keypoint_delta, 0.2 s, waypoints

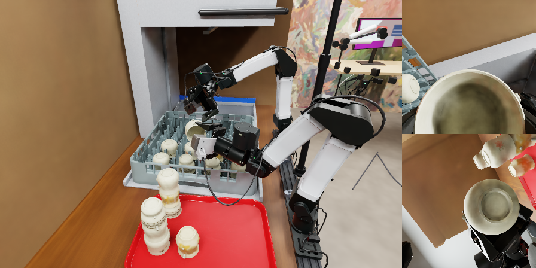R -16 342 783, -30 20 -93, 51 86 2, 93. L -21 380 674, -78 -10 62, 25 -95 16, 67. Camera 624, -1 49 87, 100 2 0

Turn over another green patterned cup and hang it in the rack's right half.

R499501501499495499504503499 L494486504490524487513447511
